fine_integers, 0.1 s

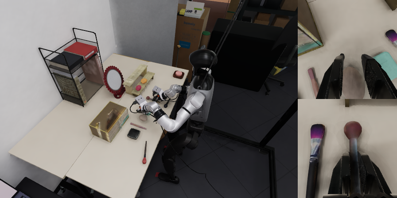R 307 -29 15, 75 -3 -66, -3 -100 1, 11. L 344 148 66, 62 -32 -72, -45 -89 1, 26. Camera -14 859 974, 26 -65 -71, -93 -37 0
30700,-2879,1513,28397,-354,12850,1147,34350,14824,6579,26812,-6286,10838,2568

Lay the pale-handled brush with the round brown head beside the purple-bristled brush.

30459,-2349,1416,28590,-94,12782,0,34361,14824,6599,26809,-6268,10851,2620
